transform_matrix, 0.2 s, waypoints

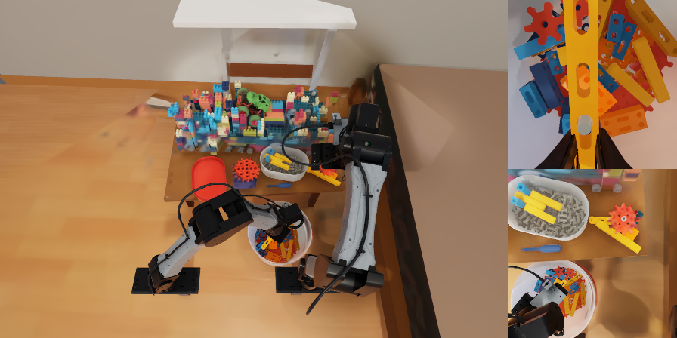R 274 -272 609, 47 0 -88, 1 -100 1, 98. L 191 -140 198, 14 -11 -98, -64 -77 0, 14. Camera -122 -49 1233, 50 -1 -86, -1 -100 0
right matrix: 0.880 0.014 0.475 0.274 0.015 -1.000 0.001 -0.272 0.475 0.006 -0.880 0.609; gripper: 0.098
left matrix: 0.753 -0.643 0.138 0.191 -0.633 -0.766 -0.110 -0.140 0.176 -0.004 -0.984 0.198; gripper: 0.014

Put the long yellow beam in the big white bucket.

right matrix: 0.879 0.014 0.476 0.275 0.015 -1.000 0.001 -0.272 0.476 0.006 -0.880 0.609
left matrix: 0.754 -0.637 0.161 0.198 -0.624 -0.771 -0.130 -0.153 0.206 -0.003 -0.978 0.197; gripper: 0.000
